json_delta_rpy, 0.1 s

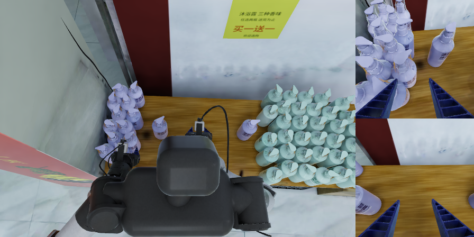R 354 -105 243, 79 -2 -61, -2 -100 0, 58. L 257 225 246, 78 -11 -61, -14 -99 0, 57. Camera -40 3 1474, 34 -1 -94, -1 -100 0

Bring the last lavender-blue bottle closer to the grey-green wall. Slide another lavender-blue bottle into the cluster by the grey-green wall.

{"right": {"position": {"x": -1.1, "y": -14.6, "z": -0.9}, "rotation": {"roll": -0.1, "pitch": 0.3, "yaw": -2.7}}, "left": {"position": {"x": 4.9, "y": -7.3, "z": 0.8}, "rotation": {"roll": 0.1, "pitch": -0.3, "yaw": -1.2}, "grip": 0.56}}
